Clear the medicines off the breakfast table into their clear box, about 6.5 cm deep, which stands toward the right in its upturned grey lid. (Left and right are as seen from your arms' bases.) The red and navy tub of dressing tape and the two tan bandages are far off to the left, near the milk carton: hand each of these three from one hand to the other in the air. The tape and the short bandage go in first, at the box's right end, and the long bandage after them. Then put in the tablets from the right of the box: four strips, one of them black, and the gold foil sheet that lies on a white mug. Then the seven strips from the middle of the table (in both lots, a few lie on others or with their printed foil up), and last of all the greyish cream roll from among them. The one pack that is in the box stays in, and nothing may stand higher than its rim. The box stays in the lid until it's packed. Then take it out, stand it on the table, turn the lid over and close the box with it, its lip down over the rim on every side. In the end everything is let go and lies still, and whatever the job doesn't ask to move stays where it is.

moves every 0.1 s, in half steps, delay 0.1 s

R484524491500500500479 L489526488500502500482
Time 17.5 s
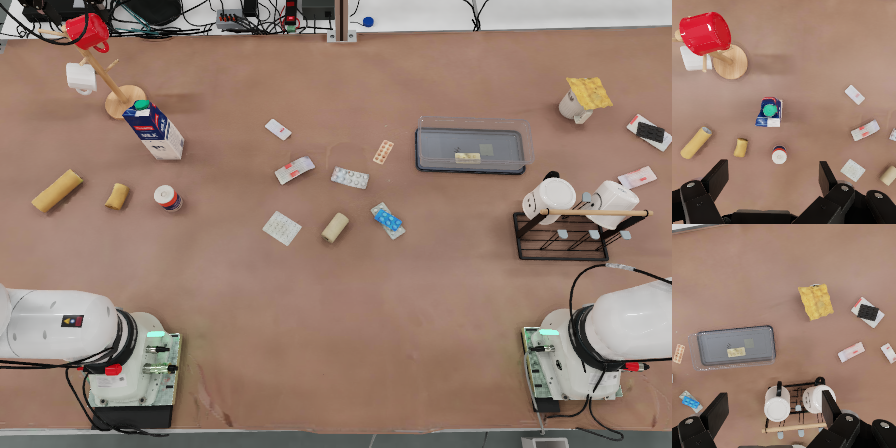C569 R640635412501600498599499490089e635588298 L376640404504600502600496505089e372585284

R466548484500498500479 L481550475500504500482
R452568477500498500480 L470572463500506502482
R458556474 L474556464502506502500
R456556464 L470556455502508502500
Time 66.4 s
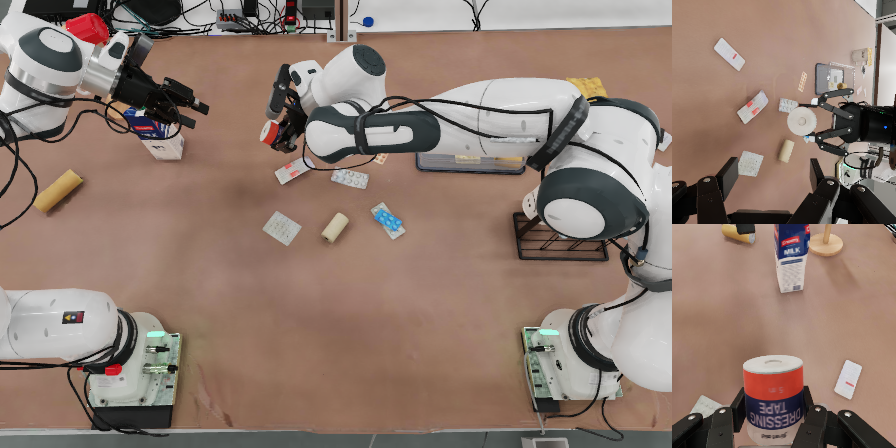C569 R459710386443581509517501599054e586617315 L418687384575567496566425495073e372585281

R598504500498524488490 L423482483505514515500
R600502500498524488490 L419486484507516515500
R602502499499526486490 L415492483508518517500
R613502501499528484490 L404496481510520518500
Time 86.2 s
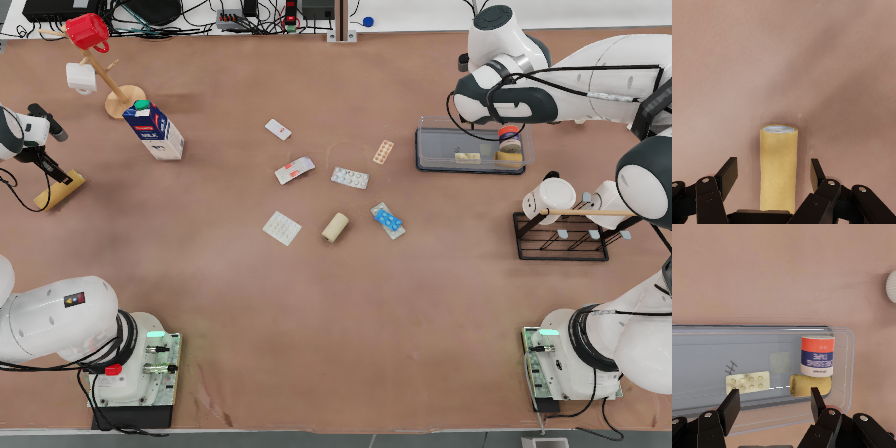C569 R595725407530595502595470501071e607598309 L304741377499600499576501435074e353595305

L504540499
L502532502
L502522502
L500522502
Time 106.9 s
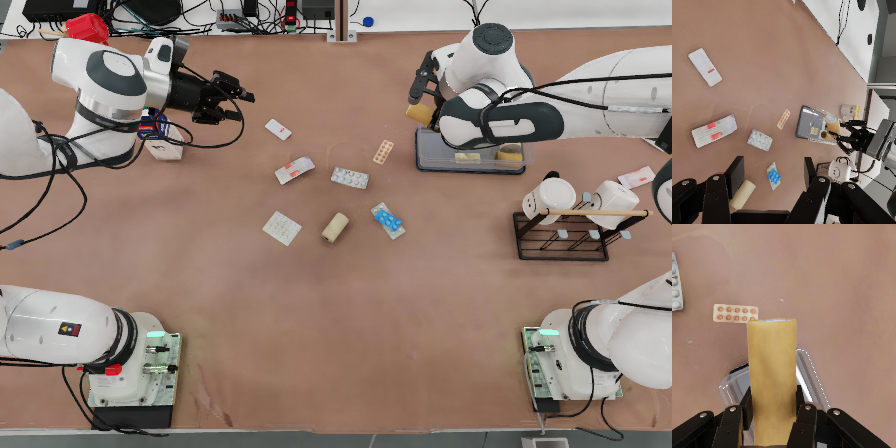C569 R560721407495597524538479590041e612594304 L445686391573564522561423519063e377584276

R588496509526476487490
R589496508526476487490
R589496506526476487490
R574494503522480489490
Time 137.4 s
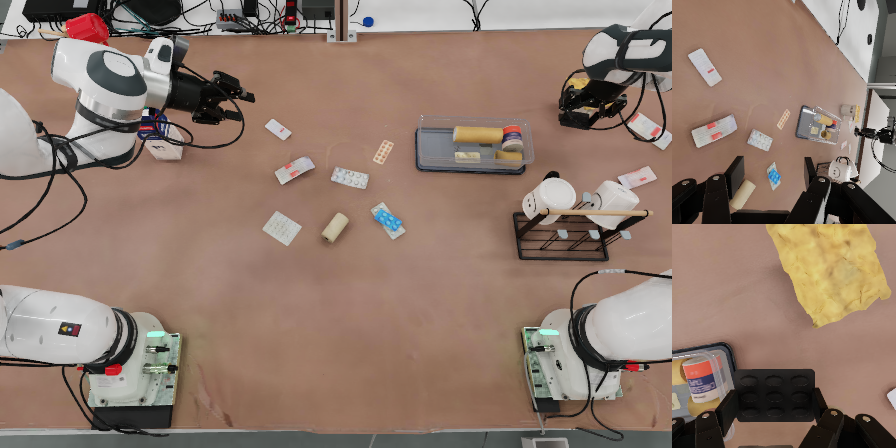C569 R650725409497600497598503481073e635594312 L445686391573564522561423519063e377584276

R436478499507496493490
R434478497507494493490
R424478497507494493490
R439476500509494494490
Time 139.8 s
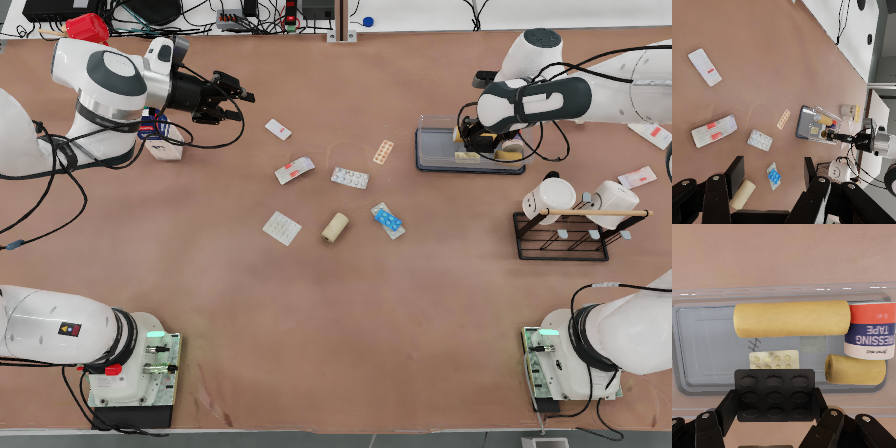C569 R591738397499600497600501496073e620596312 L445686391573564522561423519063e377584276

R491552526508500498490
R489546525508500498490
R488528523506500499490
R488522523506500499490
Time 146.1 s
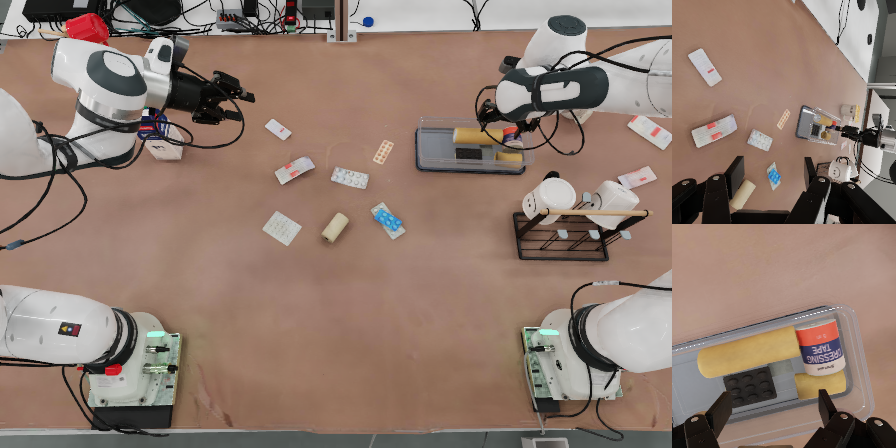C569 R605733405501600500596499472084e623595311 L445686391573564522561423519063e377584276

R572484514500540502500
R560484512501534504500
R564482515501538504500
R570480520501540504500
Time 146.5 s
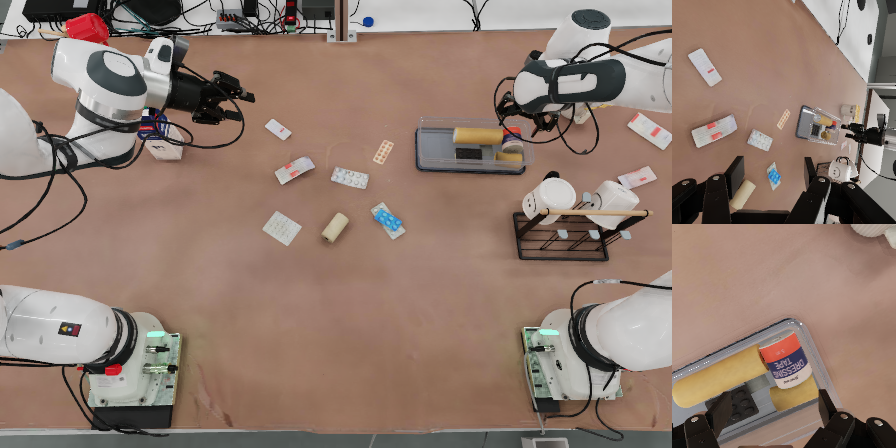C569 R617731406502600500589498455084e625594311 L445686391573564522561423519063e377584276

R559484519499536504500
R564484522499538506500
R567482527501542506500
R556486525501536506500
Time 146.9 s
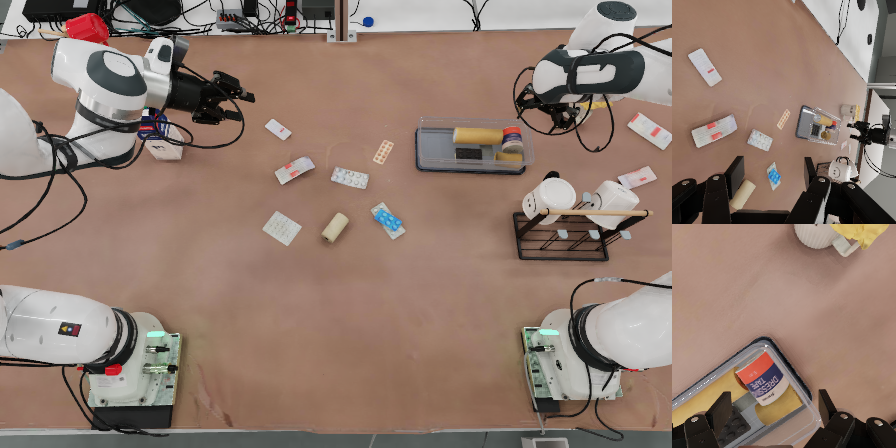C569 R628728408502600499579498439084e628594310 L445686391573564522561423519063e377584276

R562484526501538506500
R567484527501540506500
R557488527501534504500
R563488530501538504500
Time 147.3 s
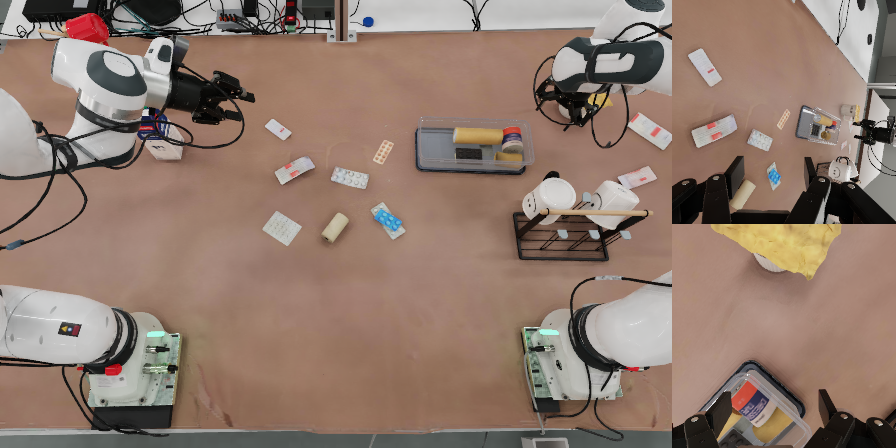C569 R639725411502600499566498425084e630594311 L445686391573564522561423519063e377584276

R568488533501542504500
R557492531501536504500
R564494534501536504500
R571496537501540504500
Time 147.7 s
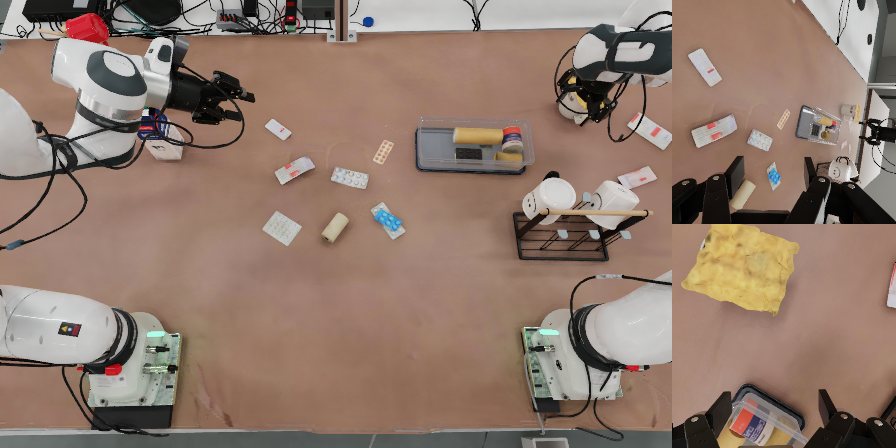C569 R649721413502600499551499414084e632594311 L445686391573564522561423519063e377584276

R561502537501536504500
R569502539501538504500
R574500542501540504500
R563504540501534504500
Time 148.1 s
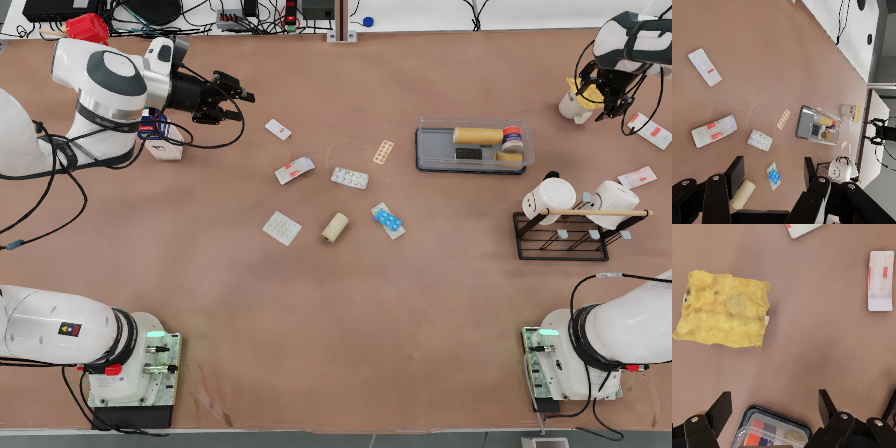C569 R659718415501600500534499406084e634594312 L445686391573564522561423519063e377584276

R570502541501538504500
R576504544500542502500
R563506540500534502500
R570512543500538502500
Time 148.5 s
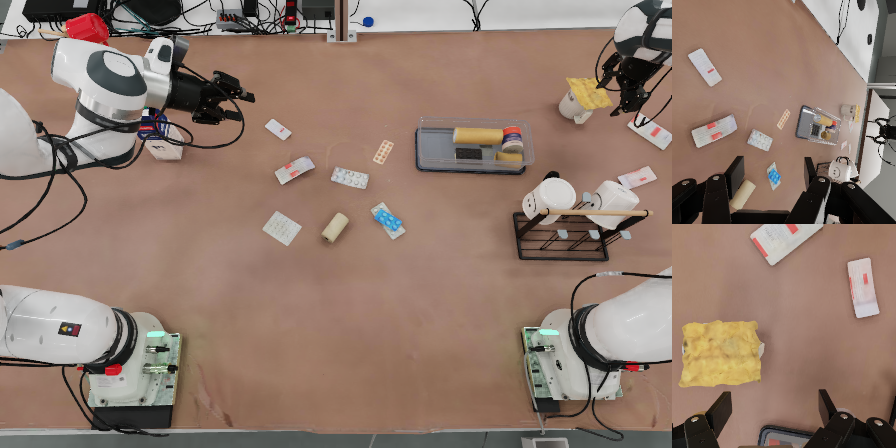C569 R669716417501600500518499402084e636596314 L445686391573564522561423519063e377584276

R576518544501542504500
R561522540501534504500
R570530541500536502500
R576538544500542502500
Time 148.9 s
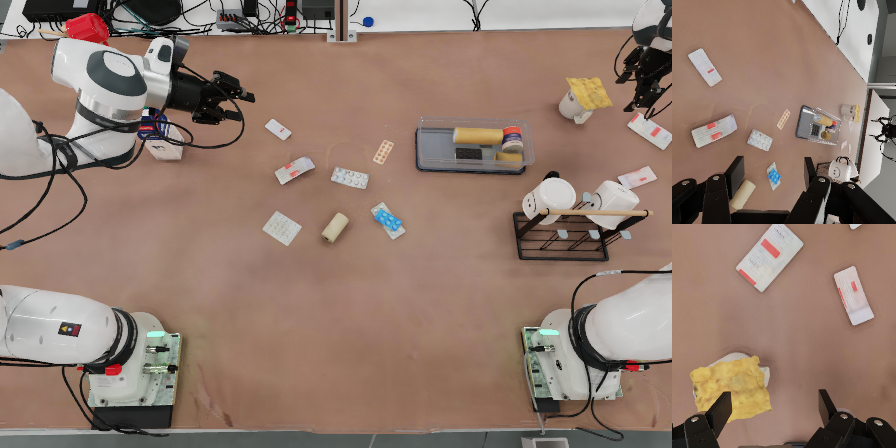C569 R680715420501600499497499400084e638599319 L445686391573564522561423519063e377584276

R559536539500534502500
R565546540500536502500
R570554543500540502500
R559550539502534502500
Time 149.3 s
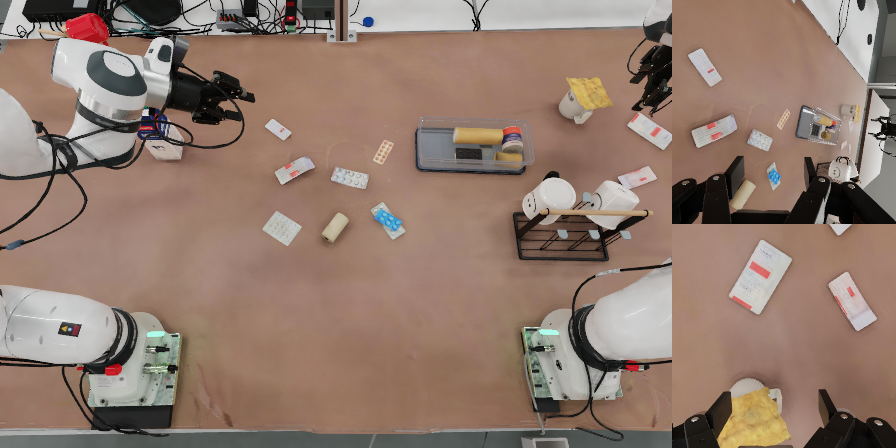C569 R689718422501600499478499402084e640603324 L445686391573564522561423519063e377584276

R565558540502536502500
R567566539502538502500
R559560537502534502500
R563566538502534502500
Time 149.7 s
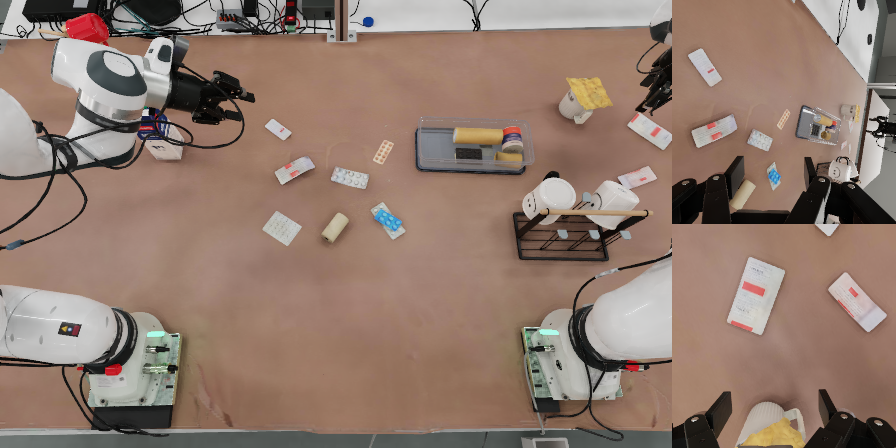C569 R698724425501600499460499408084e642608330 L445686390573564522561423519063e377584276

R563566538502534502500
R561564537502534502500
R547554531500524502500
R541550530500520502500
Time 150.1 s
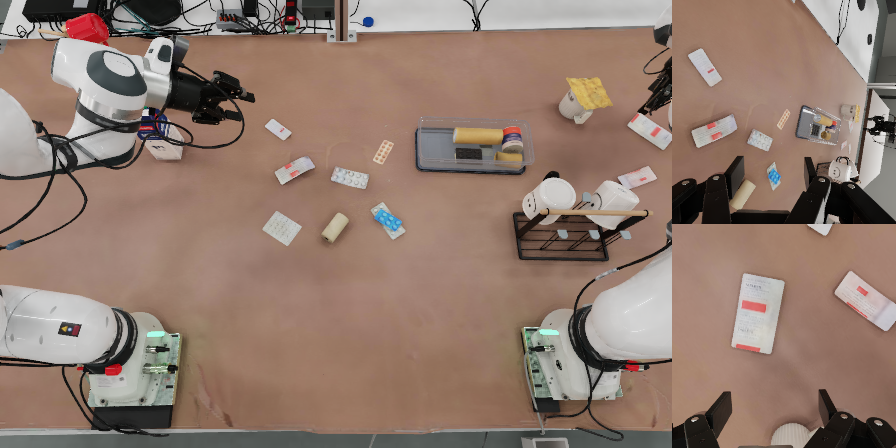C569 R706730427501600499446500416084e645614335 L445686390573564522561423519063e377584276

R535544530503518504500
R532542528503518504500
R530540525503516504500
R527538521502514502500
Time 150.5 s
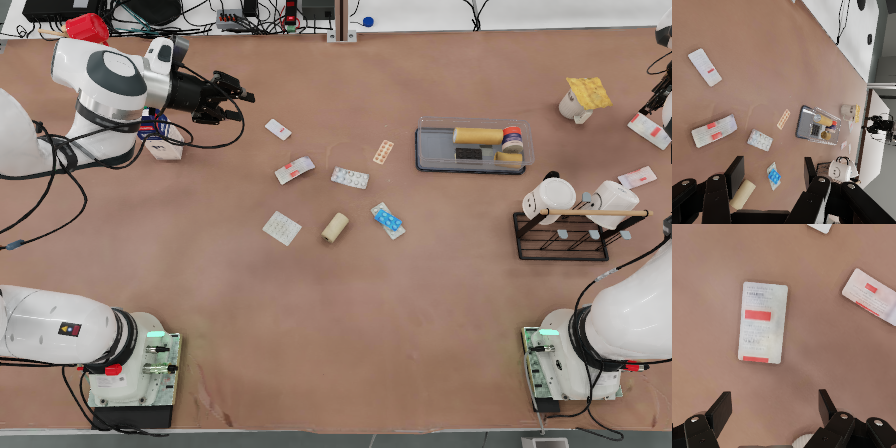C569 R710733429501600499439500421084e647619338 L445686390573564522561423519063e377584276

R524538519502512502500
R522538520503512504500
R522538520503512504500
R522536520503512504500
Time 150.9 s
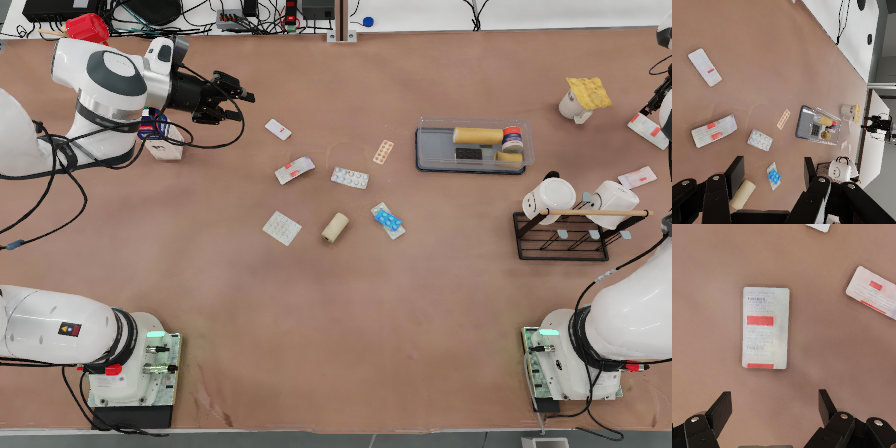C569 R713735429501600499435500424084e648621339 L445686390573564522561423519063e377584276

R518532517503508504500
R513530516
R509528514
R507526515
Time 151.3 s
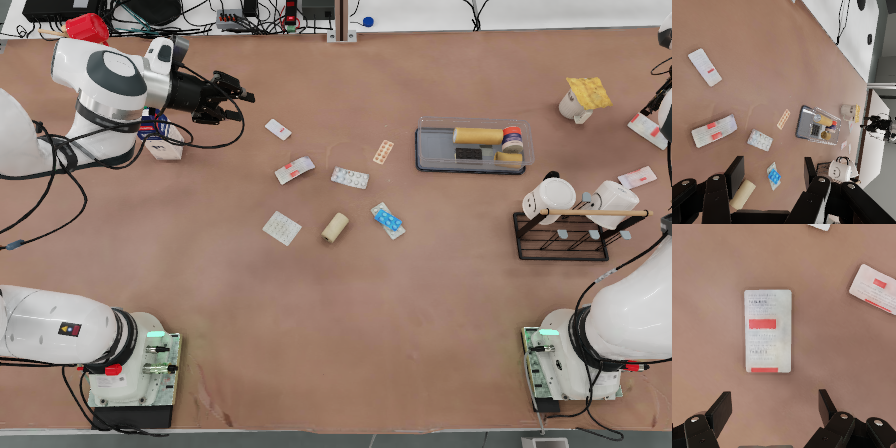C569 R715736430501600499432500427084e649623340 L445686390573564522561423519063e377584276

R507526515
R507526515
R508524511
R508518509
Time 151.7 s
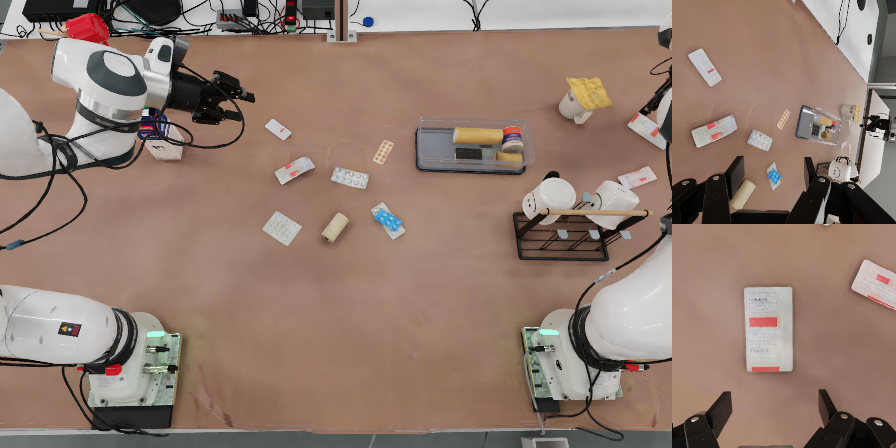C569 R715738431500600499431500428084e649624341 L445686390573564522561423519063e377584276

R503510505
R499500504
R496494501
R494492499
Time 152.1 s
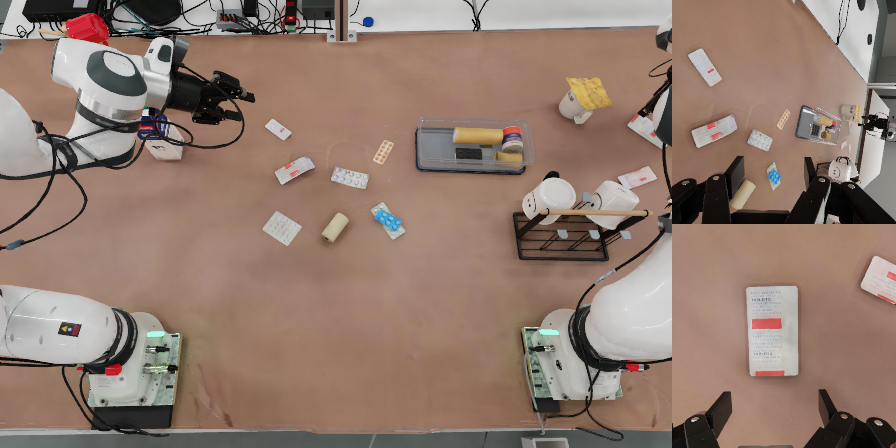C569 R716740432500600499430500428084e650627342 L445686390573564522561423519063e377584276

R495494497
R495496497
R495496495
R495496495
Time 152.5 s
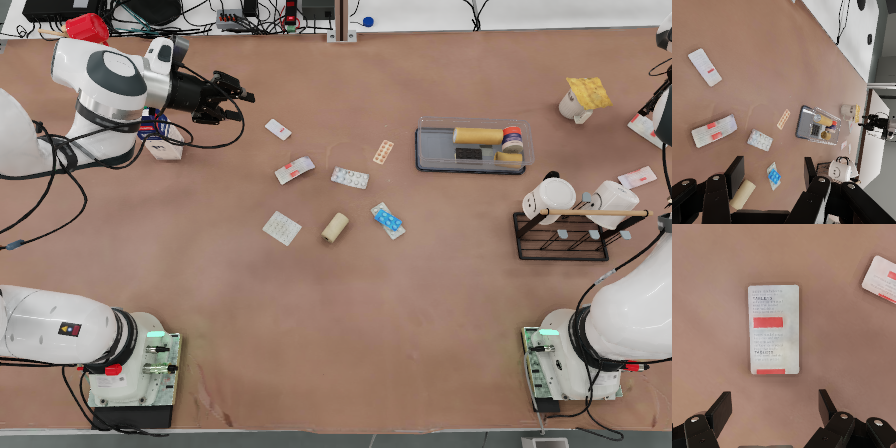C569 R716740432500600500431500428084e650627342 L445686390573564522561423519063e377584276

R495496495
R495496495
R497498495
R497498495
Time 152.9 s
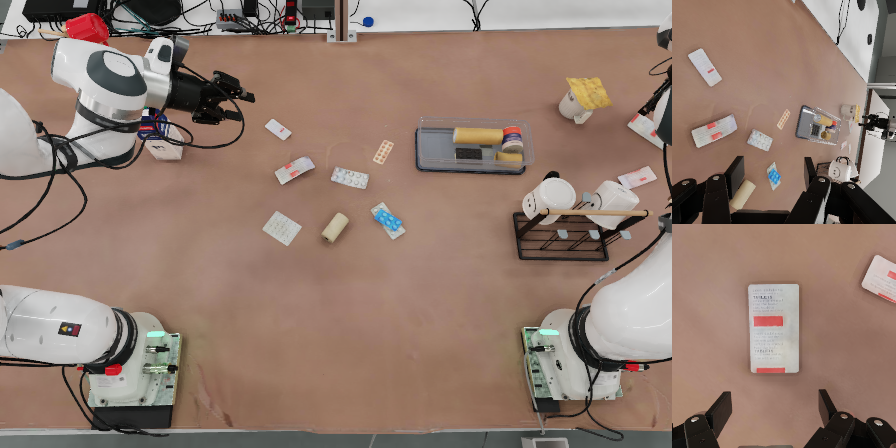C569 R716739433500600500431500428084e650626342 L445686390573564522561423519063e377584276

R497500495
R499502494
R499502496
hold
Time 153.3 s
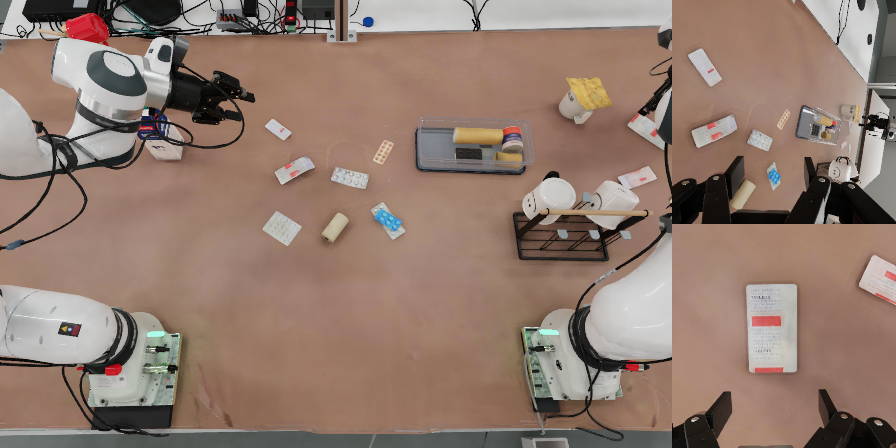C569 R715739432499600500431499428084e650626342 L445686390573564522561423519063e377584276

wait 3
R512526500
R520548496500502498500
R522548498
R527560501
